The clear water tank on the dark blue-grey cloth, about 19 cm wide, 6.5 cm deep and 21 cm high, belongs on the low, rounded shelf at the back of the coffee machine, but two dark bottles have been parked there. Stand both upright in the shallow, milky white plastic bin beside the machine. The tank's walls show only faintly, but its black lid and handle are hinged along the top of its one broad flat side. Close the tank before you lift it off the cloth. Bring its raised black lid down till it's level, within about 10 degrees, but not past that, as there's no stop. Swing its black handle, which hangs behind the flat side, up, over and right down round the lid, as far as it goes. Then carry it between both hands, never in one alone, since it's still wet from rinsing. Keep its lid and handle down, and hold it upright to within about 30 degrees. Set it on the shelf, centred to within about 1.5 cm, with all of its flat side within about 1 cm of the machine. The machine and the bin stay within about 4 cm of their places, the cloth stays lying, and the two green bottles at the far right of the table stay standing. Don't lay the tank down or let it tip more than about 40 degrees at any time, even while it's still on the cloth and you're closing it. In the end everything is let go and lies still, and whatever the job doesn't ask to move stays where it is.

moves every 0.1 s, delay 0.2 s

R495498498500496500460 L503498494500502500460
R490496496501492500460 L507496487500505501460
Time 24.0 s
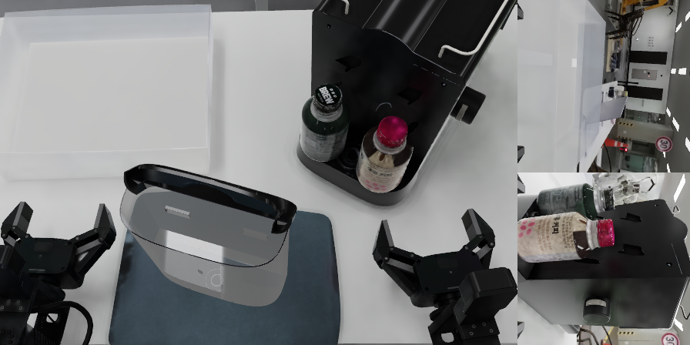C565 R541684323485508599599508515107e558647189 L423687330508511599599491493106e432650194

R481493491502484499460e537496503 L515493472500510501460e471488473
R472490486503477499460e549493507 L521490461499514501480e461482465
R464487484504471498460 L529489450499519504493
R460484484504469499460 L534486445499522503500
R463483485504470499461 L537485445499523503500e459468467
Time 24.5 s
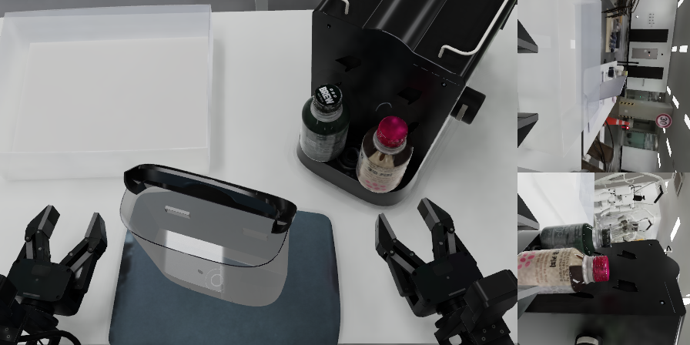C565 R530680317453504588588506547039e571646192 L432682316528511595596494473059e421644184

R465483485505471499474 L539483447499523503500e458467474
R471486488504475499490 L547484451499525503500
R477489491503480499500 L551483457499526503500
R484493495502487499500 L553483469500525503500
R490496497501492500500 L554484478500524503500
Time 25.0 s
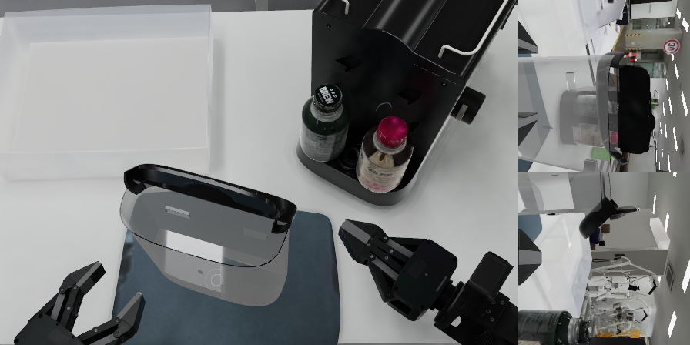C565 R513672309417500556556501583000e581644200 L454673291565514574575498434058e406633174

R495499499500496500500 L546486486500520502500
L538486491501516501500
L526491494501511501500
L518493496500507501500
L509497498500503501500
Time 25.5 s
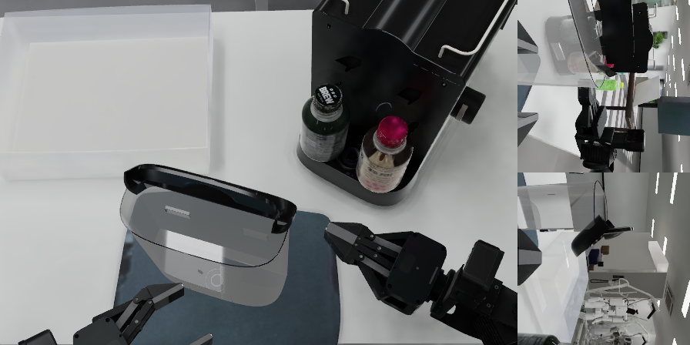C565 R510671308413500550550500587000e583645204 L475666283585517550551500414058e398631178

L503498499
hold
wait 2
R493500502 L503499507
R486500505 L505498514500501500500
R476498509 L505497516
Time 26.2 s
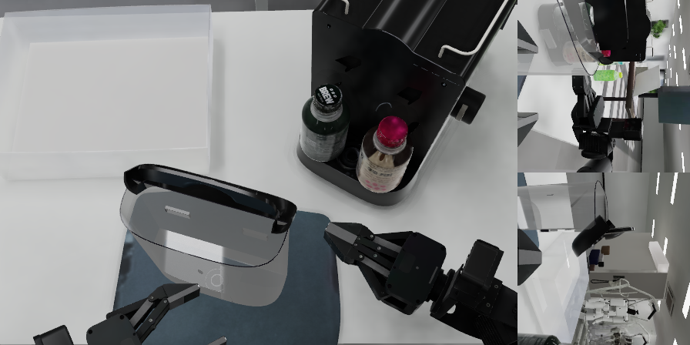C565 R509672309413500550550500587000e581645205 L477666283586518547548500412058e398633181

R470498511 L504498513
R469496512 L503499507
R472496512 L502500503
R482492512
R490488512
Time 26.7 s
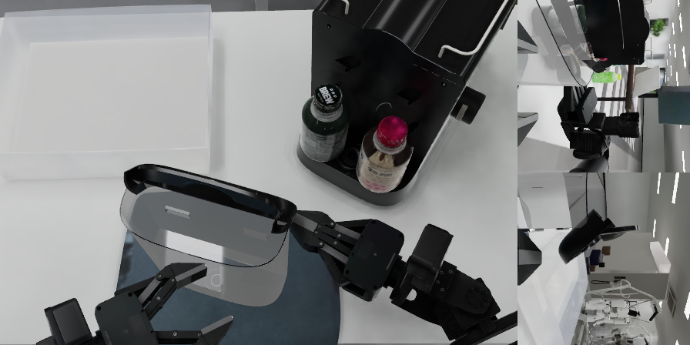C565 R496671314413500550550500587000e576648209 L479665288587517547547501412058e398635185

R496486512
R497486510
R498486508e506498509
R498484507e507498507
R498483503
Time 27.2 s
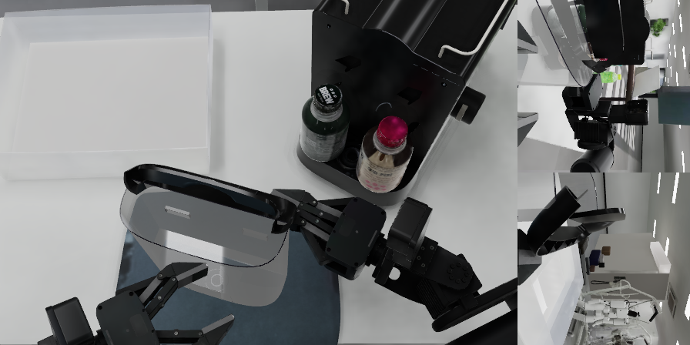C565 R493666319414500550550501586000e575648213 L479665288587517547548501412058e399636185

R498481500
R500480499
R501481498
R500478497
R500474496
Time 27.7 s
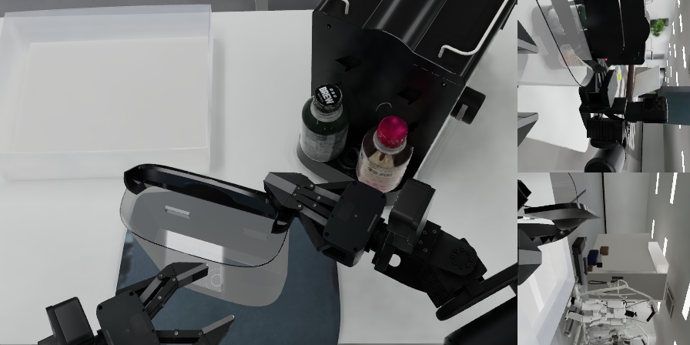C565 R492657319413500550550500587000e578647214 L479665288587517547548501412058e399636185

R500477494
R499482493
R498486491
R498486489
R497488486
